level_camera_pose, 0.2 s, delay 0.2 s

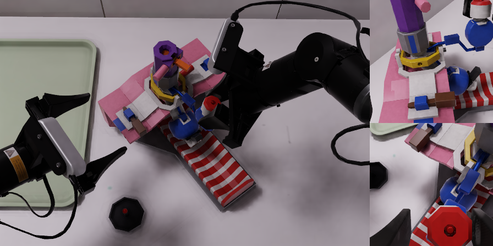R 35 677 346, -61 79 10, 28 9 96, 45. L -139 667 314, 75 31 58, 57 15 -81, 98. Camera 864, -1 90 43, 100 1 0
R509669336439579510528509596045 L465667328575531558557515419098

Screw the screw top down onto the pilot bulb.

R508667338437577512527507596046 L465667328575531558557515419099
